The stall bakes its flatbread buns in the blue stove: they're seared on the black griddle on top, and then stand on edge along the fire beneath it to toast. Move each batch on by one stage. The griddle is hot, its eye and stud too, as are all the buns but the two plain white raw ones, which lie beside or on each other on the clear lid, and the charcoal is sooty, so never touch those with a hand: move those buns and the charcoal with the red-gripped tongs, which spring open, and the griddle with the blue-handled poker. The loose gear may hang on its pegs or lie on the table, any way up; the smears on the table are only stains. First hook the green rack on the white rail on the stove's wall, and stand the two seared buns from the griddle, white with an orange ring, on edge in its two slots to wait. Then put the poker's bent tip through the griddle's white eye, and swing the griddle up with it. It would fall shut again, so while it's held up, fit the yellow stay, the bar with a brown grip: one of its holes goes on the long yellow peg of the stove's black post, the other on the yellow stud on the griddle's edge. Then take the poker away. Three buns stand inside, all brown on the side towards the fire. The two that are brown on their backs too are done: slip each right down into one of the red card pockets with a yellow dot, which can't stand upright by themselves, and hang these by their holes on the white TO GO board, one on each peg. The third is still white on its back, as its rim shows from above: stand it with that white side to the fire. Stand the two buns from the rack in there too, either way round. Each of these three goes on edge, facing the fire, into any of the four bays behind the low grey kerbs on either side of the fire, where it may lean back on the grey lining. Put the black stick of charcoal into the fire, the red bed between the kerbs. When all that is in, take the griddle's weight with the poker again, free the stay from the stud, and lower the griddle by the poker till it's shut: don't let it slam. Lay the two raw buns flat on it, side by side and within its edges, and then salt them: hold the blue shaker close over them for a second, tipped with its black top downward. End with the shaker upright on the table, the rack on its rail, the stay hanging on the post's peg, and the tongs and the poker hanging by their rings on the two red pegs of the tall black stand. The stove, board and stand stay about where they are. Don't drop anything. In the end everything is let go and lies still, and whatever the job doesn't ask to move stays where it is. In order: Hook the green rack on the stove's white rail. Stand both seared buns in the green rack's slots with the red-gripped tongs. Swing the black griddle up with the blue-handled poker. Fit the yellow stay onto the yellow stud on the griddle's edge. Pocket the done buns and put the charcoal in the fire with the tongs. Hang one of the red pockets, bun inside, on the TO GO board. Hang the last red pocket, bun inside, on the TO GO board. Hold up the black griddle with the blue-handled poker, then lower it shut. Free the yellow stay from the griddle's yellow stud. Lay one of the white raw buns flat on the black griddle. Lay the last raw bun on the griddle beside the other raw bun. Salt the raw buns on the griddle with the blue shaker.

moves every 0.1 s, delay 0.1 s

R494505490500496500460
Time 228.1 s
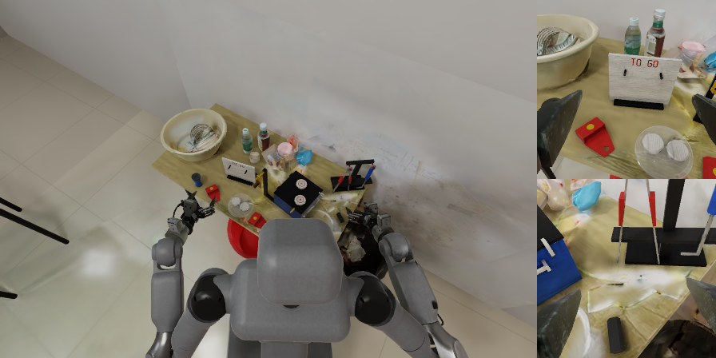C559 R596784384481556581597497525089e627743232 L431755386528529591596498471089e416761231

R487510480500492499460
R485516472499490499460e510466485
R483517470499489499477e511464487
R482520468497488498490
R490513480498494499500
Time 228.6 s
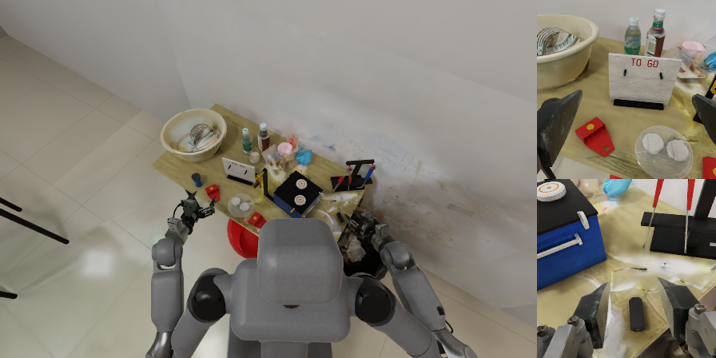C559 R589789374469555577592496540043e629733227 L431755386528529591596498471089e416761231

R490510481498494499500
R485512476499492498500
R481515470498490498500
R485511478498493499500
R486511478498494499500
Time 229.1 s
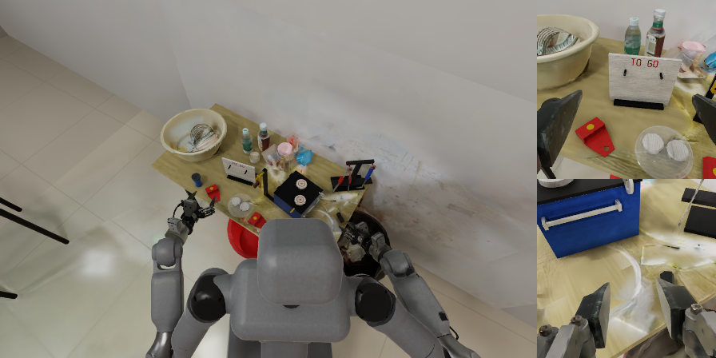C559 R582795363460558571585494552041e629725223 L431755386528529591596498471089e416761231

R481512474498491499500
R478515469497490499500
R485511478497494499500
R484511478497493499500
R481514474497490498500
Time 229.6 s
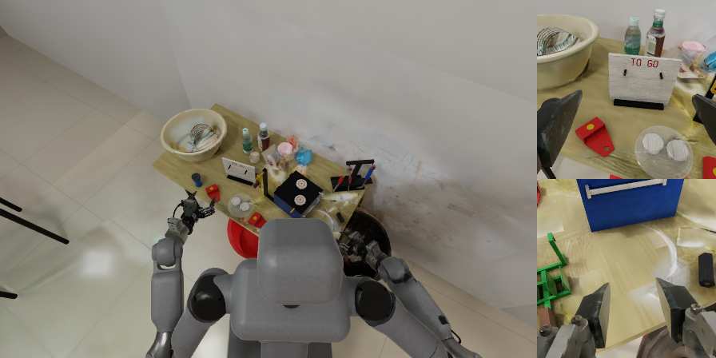C559 R574800352453562563578494563041e630720221 L431755386528529591596498471089e416761231

R479516470496490498500
R485511478497493499500
R484511479496493500500
R484513479496492499500
R485513480496492498500
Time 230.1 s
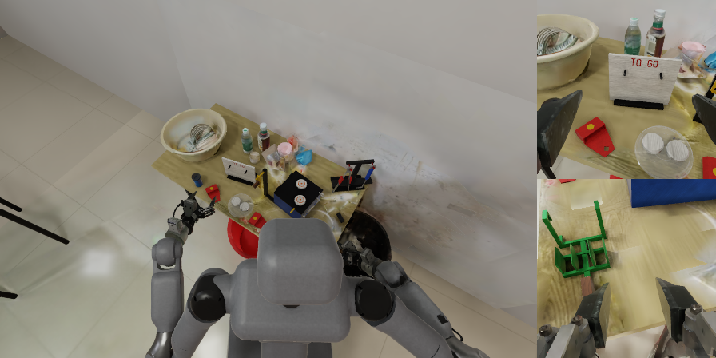C559 R565806340446566553567496574041e632716223 L431755386528529591596498471089e416761231

R488511483497493499500
R490508487498495499500
R492508491498496499500
R492508494498497500500
R493507497498497500500
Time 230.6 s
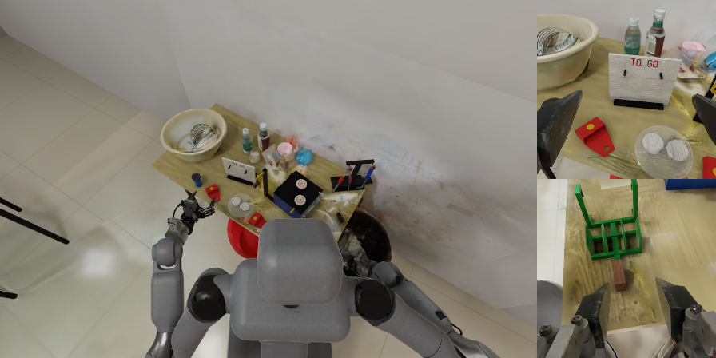C559 R560811334443569544560498580041e635715227 L431755386528529591596498471089e416761231

R495507498
R495506498499498499500
R495506497
R495506498499498499500
R497504499
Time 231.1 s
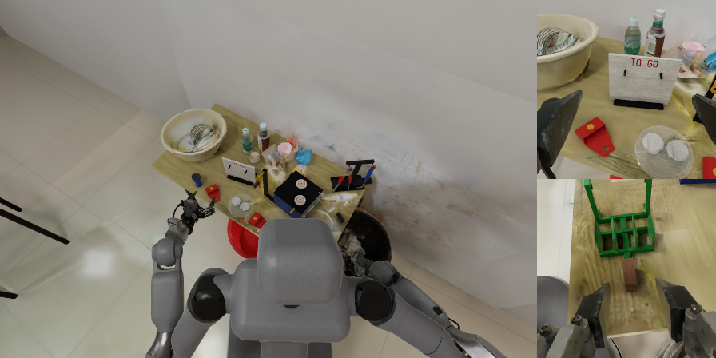C559 R557814333442570541557499582041e638716230 L431755386528529591596498471089e416761231

hold
hold
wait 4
R496507502
R493512505
R492512505
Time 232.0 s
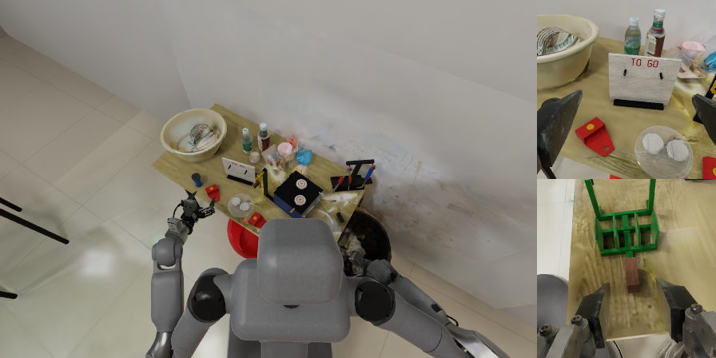C559 R556816334442571540557500582041e639718233 L431755386528529591596498471089e416761231

R495506503
R495505503
R495505503
R495505503
R496505503
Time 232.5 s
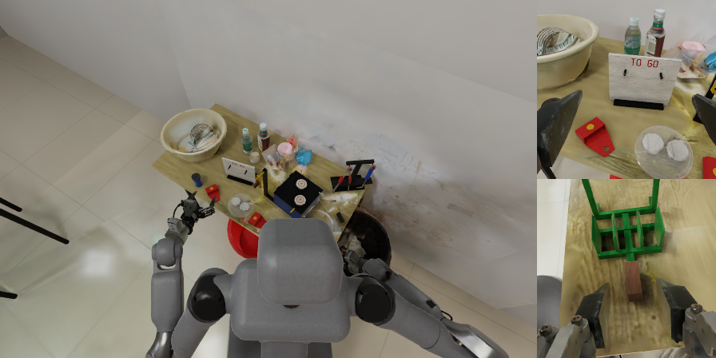C559 R553820335442571540557500582041e640722237 L431755386528529591596498471089e416761231

R496506503
R495506503
R496503502
R498501501
hold
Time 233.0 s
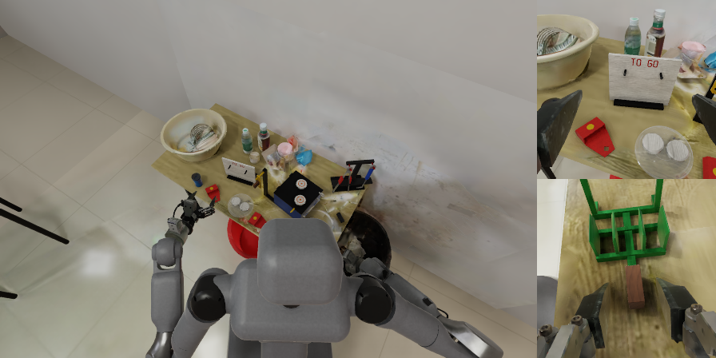C559 R551822336442571540556500583041e639725238 L431755386528529591596498471089e416761231

hold
hold
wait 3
R500500501499499500460
R500500500499499500460
R500499500500500500469
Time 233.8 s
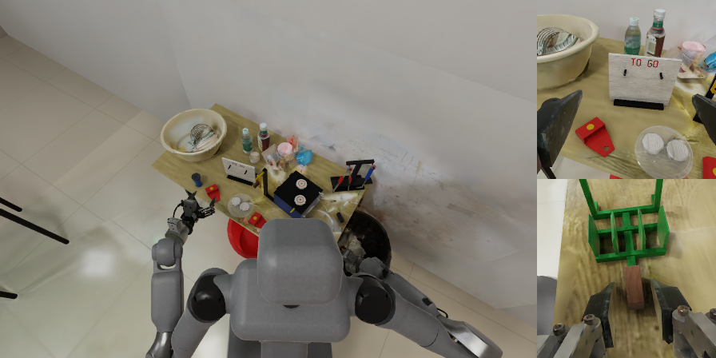C559 R551822337442571539556500583022e639725239 L431755386528529591596498471089e416761231

R500500499500500500488
R500500499500500500489
R500500500500500500489
R500500500500500500489
R500495500
R500490500
R501480503
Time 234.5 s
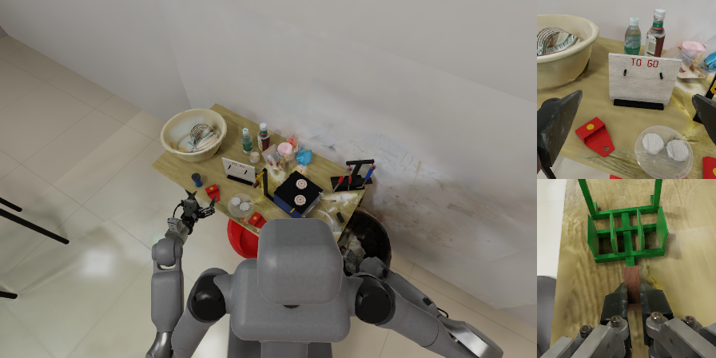C559 R552821337442571540556500583012e640725239 L431755386528529591596498471089e416761231

R503473505500501500490
R511478516501503499490
R517486525501504498490
R521491529501504497490
R521488530500503498490
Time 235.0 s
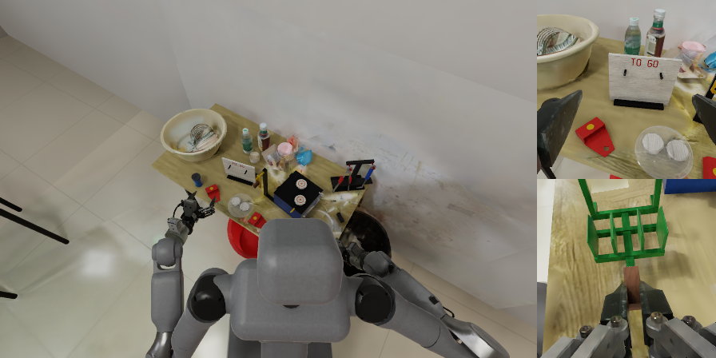C559 R557813343446572542561499580012e640722238 L431755386528529591596498471089e416761231

R521487529499503499490
R523485532500504498490
R516490522
R512491521e509492518
R512492521499501499490e511489523
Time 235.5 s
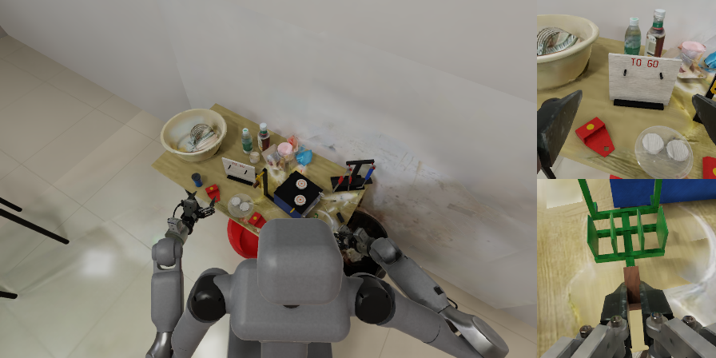C559 R566808355449574544565499576012e642723244 L431755386528529591596498471089e416761231

R515492524
R511493520500501499490
R508496514
R501499510e508487519
R497502508e509484524
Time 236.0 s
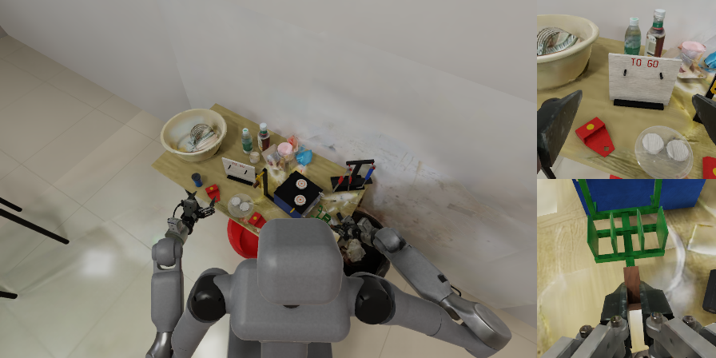C559 R571805365451575545567499574012e646719252 L431755386528529591596498471089e416761231

R497504506499499499490
R497504505
R496502507
R496502507
R496501507e505487520
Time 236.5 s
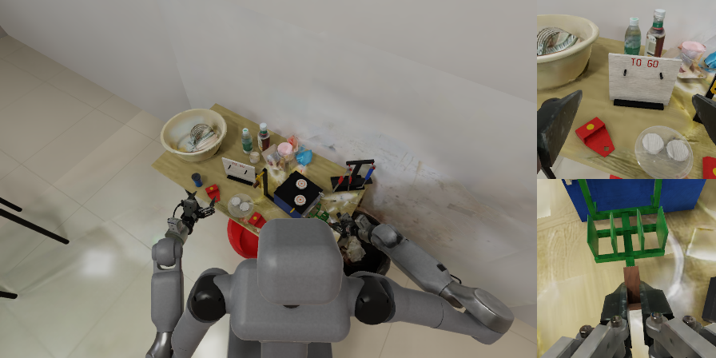C559 R570807368452576544567499574012e649715261 L431755386528529591596498471089e416761231

R498500504e504488515
hold
hold
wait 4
R496501503499501500506
R492501507
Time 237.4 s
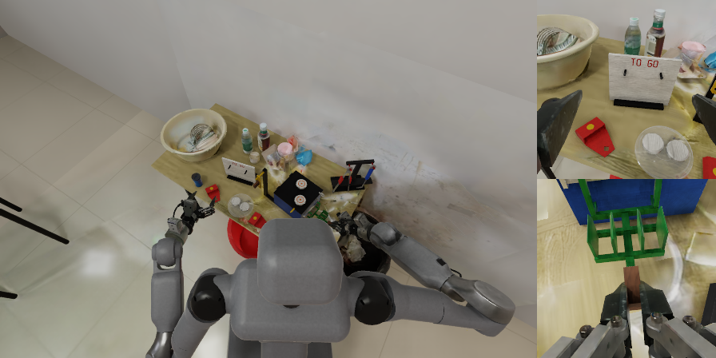C559 R569808369452576544567500574012e650712265 L431755386528529591596498471089e416761231

R494499506
R496501505
R497506503
R497507503e499507502
R498506502501500501500e500502503
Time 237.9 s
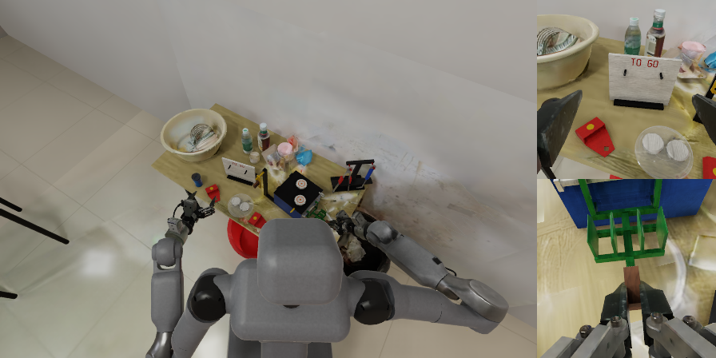C559 R567809371452576544567500574012e649716267 L431755386528529591596498471089e416761231

R500506501
R500508500501500501500
R499506501
R499503500
hold
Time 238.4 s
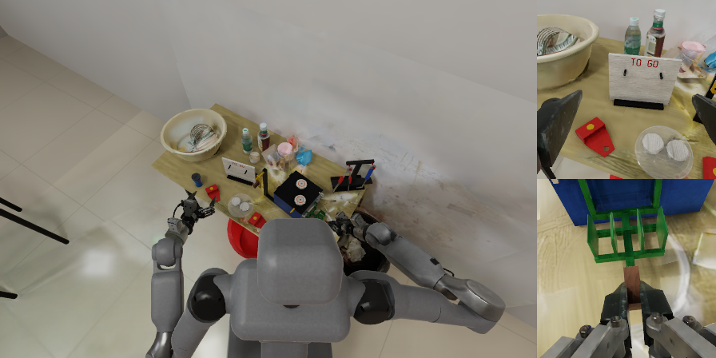C559 R567812372451575545567500574012e649718267 L431755386528529591596498471089e416761231

hold
hold
R500500500500500500540
R500500500500500500540
R500500500500500500540
R500500500500500500535
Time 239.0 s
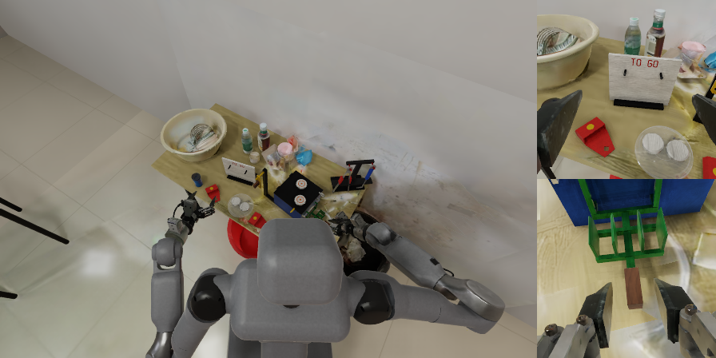C559 R567812372451575545567500574044e649718267 L431755386528529591596498471089e416761231

R500500500500500500522
R500500500500500500513
hold
hold
hold
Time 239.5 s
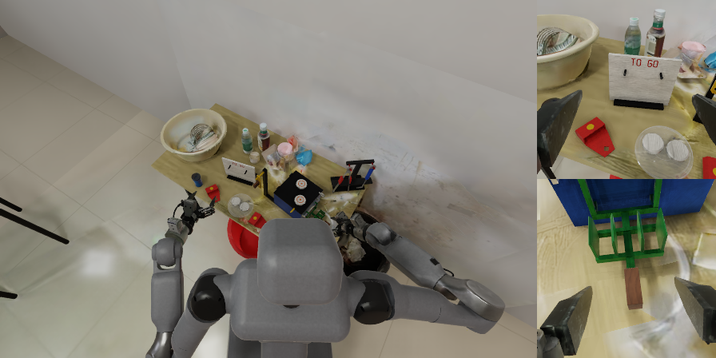C559 R567812372451575545567500574072e649717267 L431755386528529591596498471089e416761231

hold
R502497498
R504494496
R507490494
R509489492
R511489494500502499500
R510496493499501497500
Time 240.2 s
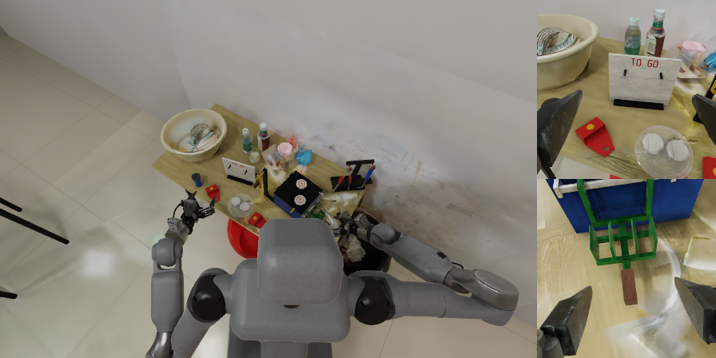C559 R569806371450572548569500572072e651702272 L431755386528529591596498471089e416761231

R518496492498502495500e493459516
R520492510500508498500e498486498
R523491525502512498500
R520495524502511498500
R516493525502511499500
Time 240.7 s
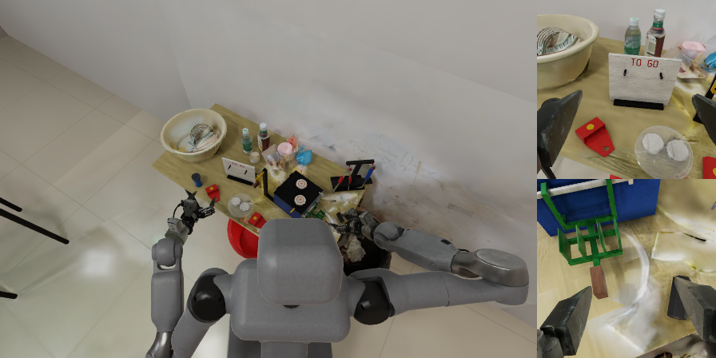C559 R578804375459575553577497564072e650685282 L431755386528529591596498471089e416761231

R516490530502513499500
R515488530502512500500
R514479534503514501500
R517470539503517501500
R512464543504517502500
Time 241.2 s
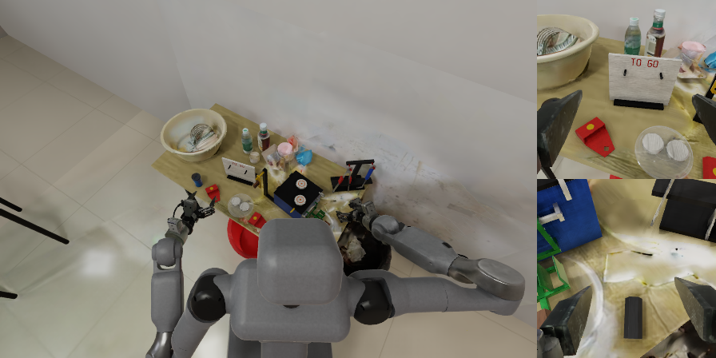C559 R587799388474575561590495544072e651697277 L431755386528529591596498471089e416761231

R508462545505518504500
R502468541506515505500e490552508
R500478532505511504500e493526516
R502488522502508502500
R501492517501506502500
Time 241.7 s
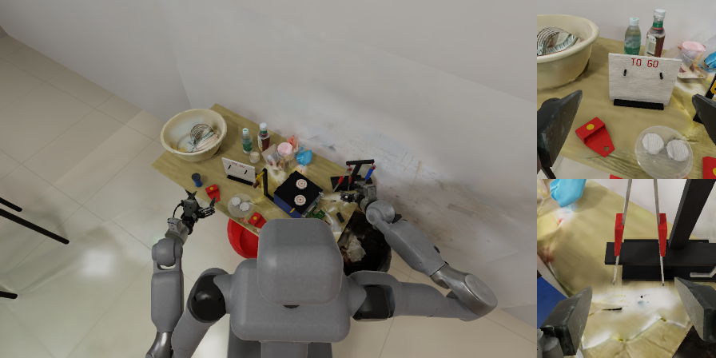C559 R592786406489570571598497519072e648724274 L431755386528529591596498471089e416761231

R500494512501504501500e499501511
R500498510501503501500e502494512
R503500509500503500500
R503501508500503500500
R500500508500503501500e500497509
